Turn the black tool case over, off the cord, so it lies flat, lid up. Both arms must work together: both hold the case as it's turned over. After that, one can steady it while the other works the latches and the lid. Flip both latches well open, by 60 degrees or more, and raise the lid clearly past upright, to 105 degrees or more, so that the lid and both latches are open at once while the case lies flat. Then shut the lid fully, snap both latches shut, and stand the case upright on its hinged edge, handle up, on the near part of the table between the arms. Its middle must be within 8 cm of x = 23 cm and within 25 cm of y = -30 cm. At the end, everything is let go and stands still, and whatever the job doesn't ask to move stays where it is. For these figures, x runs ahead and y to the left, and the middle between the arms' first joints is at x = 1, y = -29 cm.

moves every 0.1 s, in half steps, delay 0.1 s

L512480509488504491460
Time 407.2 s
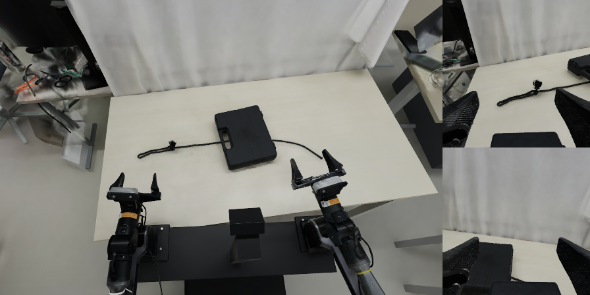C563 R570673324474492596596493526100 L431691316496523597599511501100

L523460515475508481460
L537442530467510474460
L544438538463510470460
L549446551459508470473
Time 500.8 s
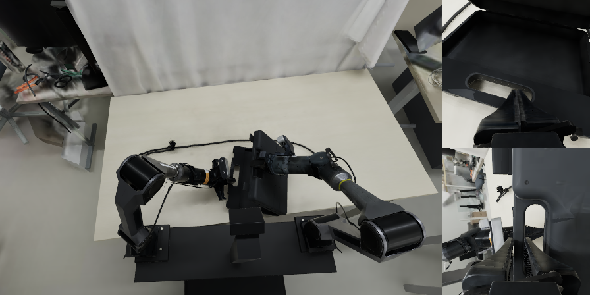C563 R529695326421555525556583493014 L513732323574567512518497402000

R506482506504504508490 L456572494493496526500
R506484506504504506490 L454566490493496526500
R506484506504504506490 L451568487491494528500
R506484506504504506490 L447572485490496530500
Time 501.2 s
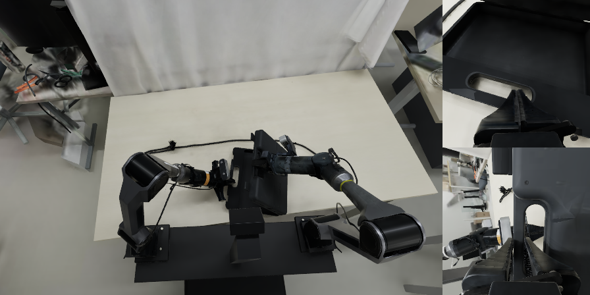C563 R529694326420554526554584493014 L513735323573567512518498402000

R506482506504504506490 L445576483488496531500
R506482506504504506490 L441580481488494533500
R506482506506504506490 L437584479486494535500
R504482506504504506490 L437586479486496535500
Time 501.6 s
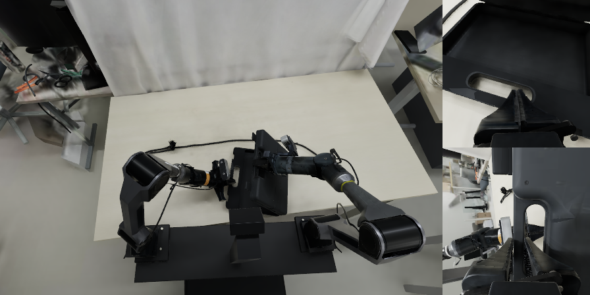C563 R530694326419552527552585492014 L513735323574566513518498402000

R502484506504502504490 L435584479486496537500
R502484508504502504490 L435584479486496537500
R502484508504502504490 L435584481486494537500
R502484508504502504490 L435584479486494537500
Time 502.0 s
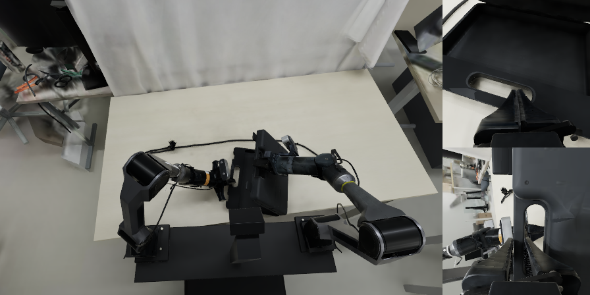C563 R531694326419552527552585492014 L513735323574566513518498402000

R500484508504502504490 L435584481486494537500
R500484508504502504490 L435584479486494537500
R500484508504502504490 L435584479486494537500
R500484508504502504490 L435584481486494537500
R500492504502502502515 L437584479486496537500
R500498502502500500515 L439586481486496537500
R516484495500500500511 L441586481486494537500
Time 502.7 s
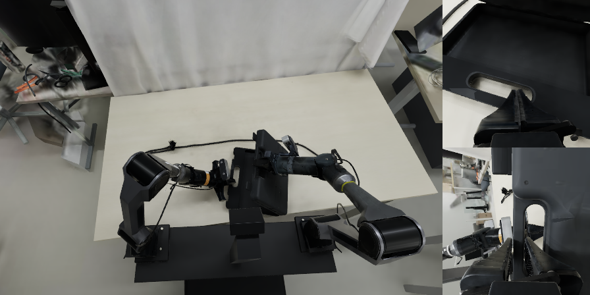C563 R531694326419552527552585492021 L513735323574566513518498402000

R530466492 L443586483488494537500
R526482467491490486500 L445586483488494537500
R511502446479480475500 L445586483488496537500
R505518440476478463500 L447588485488496537500
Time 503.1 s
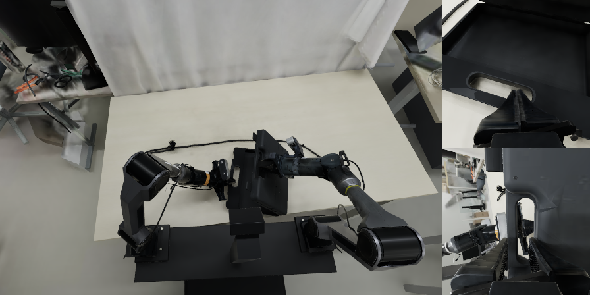C563 R535693323420555525554583490026 L513735323574566513519498402000

R507532438474480457500 L447588485488496537500
R519540445477486449500 L447586485488496537500
R533548450479492441500 L447586485488494537500
R546548462485498435500 L447588485488494537500
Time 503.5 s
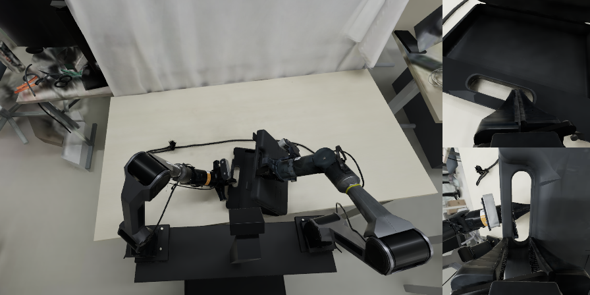C563 R534694316433573511572568488026 L514735324574566512518498402000

R556550467492500431500 L447588485488494537500
R561540483501504432500 L447586487488494537500
R564532495511508433500 L447588487488496537500
R557512515523512441500 L447588487486494537500
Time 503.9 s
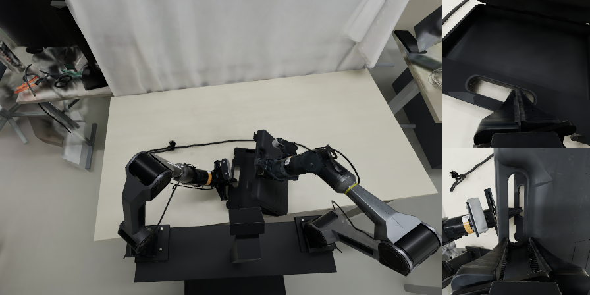C563 R535694316451586515585551486026 L515735324574566512518498402000

R550494533533516450500 L447588487486494537500
R536472544540518462500 L445588485488494537500
R503438558551520483500 L445588485488496537500
R478436545538514502500 L443588485488496539500
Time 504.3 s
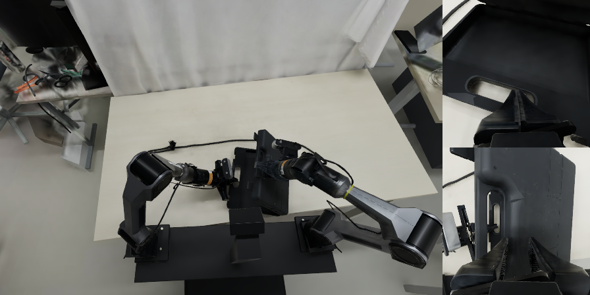C563 R543696319480593531596525486026 L516735324574566512519497402000

R477454527522508507500 L443588485488496539500
R483474511508502506500 L441590485488496539500
R486482503504500506500 L441590483488496539500
R486482503502498506500 L439590483490496538500
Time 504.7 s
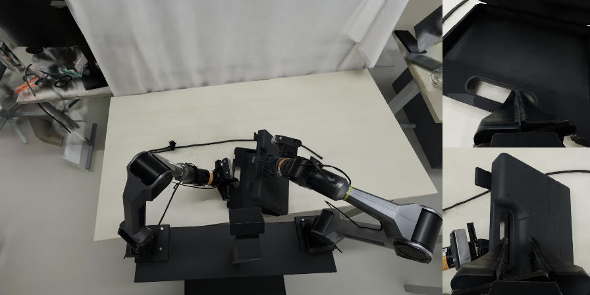C563 R542690325484587547596525485026 L516735324574566512519497402000

R486482503502498506500 L439590483490496538500
R486482503504498506500 L441588485490496538500
R484482501502498506500 L441588485488494537500
R484484501502500506500 L441588485488494537500
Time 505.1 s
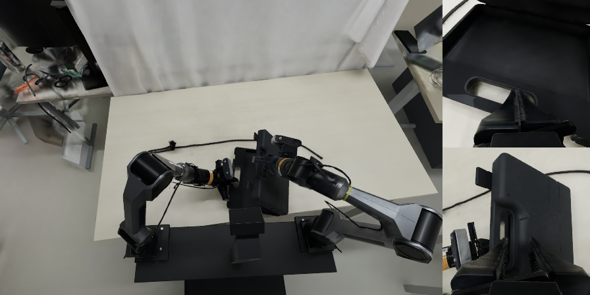C563 R542690325484587547596525485026 L517735324574566512518497402000

R486482501502500506500 L441586485490496538500
R486484501502500506500 L441586485488494537500
R488484503502500506500 L441588485488494537500
R488484503502500506500 L441588485488494537500
R488484503502500506500 L441586485490494538500
R486484501502500506500 L441586485490494538500
R486484501502500506500 L441588485488496537500
R488486501 L441588485488496537500
R490488501 L441586485490496538500
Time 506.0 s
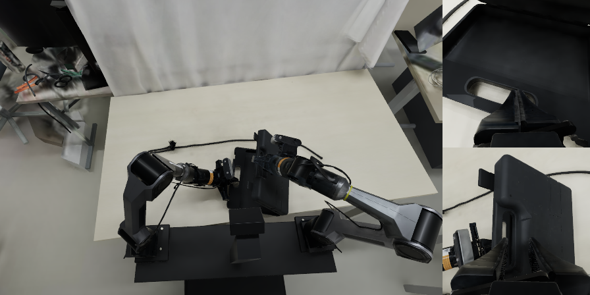C563 R542689325483587547595526485026 L517735324574566512519497402000

R490488501 L441586485488496537500
R492490500 L441586485488496537500
R492490500 L441586485488496537500
R492490500 L441586483488496537500
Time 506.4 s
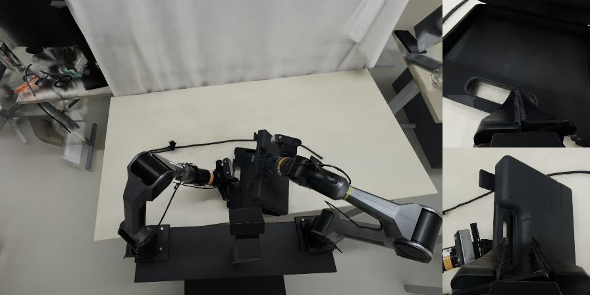C563 R542689325483587547595527485026 L517736324574566512519497402000

R492490500 L441586485490496538500
R492490500 L441586485490496538500
R492490500 L441586485490496538500
R494492500 L439586485490496538500
R496496500 L439586485490496538500
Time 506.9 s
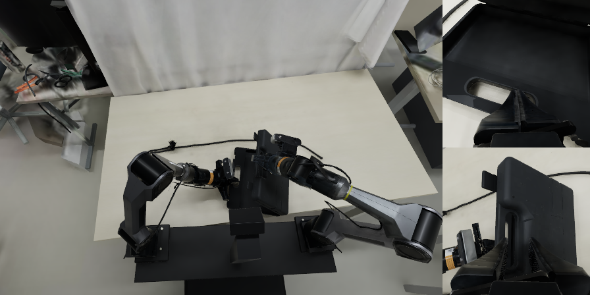C563 R541688325482586548595527485026 L517736324574566512519497402000

L439586485490496538500
L441586485490496538500
L441586483490496538500
R482520503488496495540 L439586485490496538500
R467540510477494489540 L439586485488496537500
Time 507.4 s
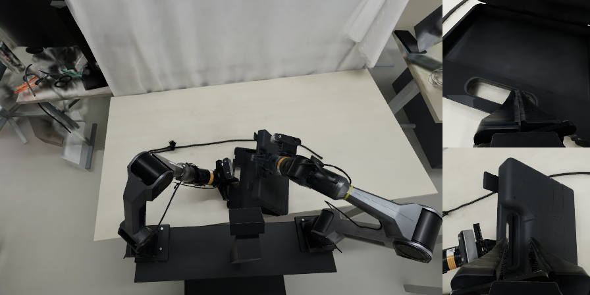C563 R540688325482586547595527485033 L517736324574566512519497402000

R478562509477492489540 L439586485488496537500
R496576506482494491540 L441586485490496538500
R524560499492496496527 L441586483490496538500
R544546494498498498511 L441586485490496538500
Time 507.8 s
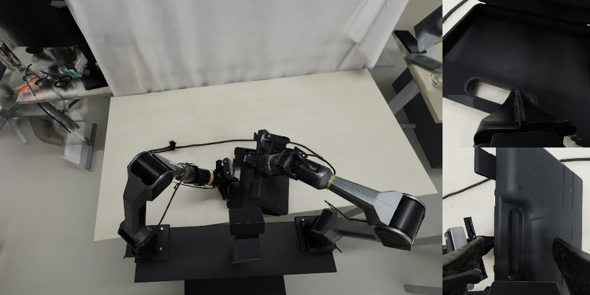C563 R538697326486592537597520485093 L517736324574566512519497402000

R560518493502500498500 L439586485490496538500
R569496492 L439586485490496538500
R583480490506502498500 L439586485490496538500
R599474487506506494500 L439586483488496537500
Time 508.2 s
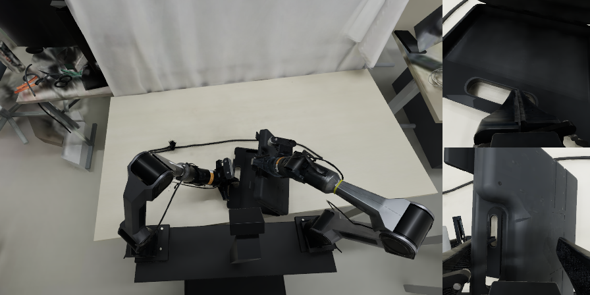C563 R544700326483591538597523488099 L517736324574566512518497402000

R581484486504506492500 L439586483488496537500
R587490482503506490500 L439586483488494537500
R595492479505508490500 L439586483488494537500
R587496480503506490500 L439586483488494537500
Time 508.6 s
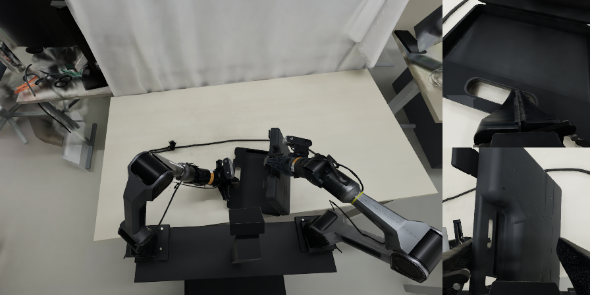C563 R553694325481588544596526489100 L517735324574566512518497402000

R593506479503508488500 L439588483488496537500
R601512477503508490500 L439588483488496537500
R597516477503508490500 L439586483488494537500
R599518475505506484500 L439586483488494537500
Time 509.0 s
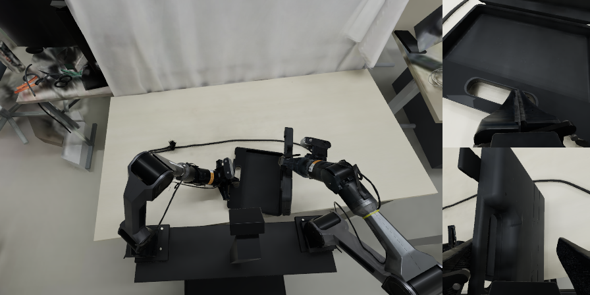C563 R563691324482585549595527488100 L517735324574566512518497402000

R600518473507506480500 L437586483488494537500
R590522473507504480500 L437586483488494537500
R589530475499502476500 L437588483488496537500
R583536476491500476500 L439586483488496537500
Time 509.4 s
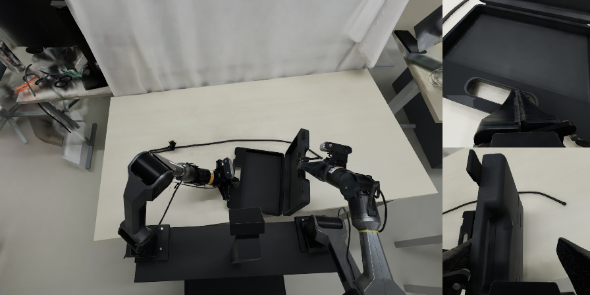C563 R580690323490581558596522486100 L517735324574566512518497402000

R577538478487498475500 L439586481488496537500
R553534481487498483500 L439586483488494537500
R547532480489498485500 L439586483488494537500
R543530480489498487500 L437586483488494537500
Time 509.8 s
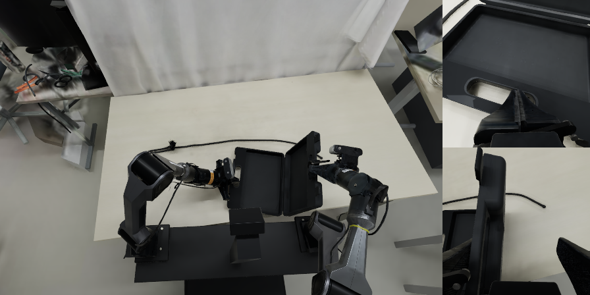C563 R590691321498582558598512486100 L517736324574566512518497402000

R543530478489498487500 L437586483488494537500
R537528480489498489500 L437588483488496537500
R537528480489498489500 L437588481488496537500
R537526478489500487500 L437586481488494537500
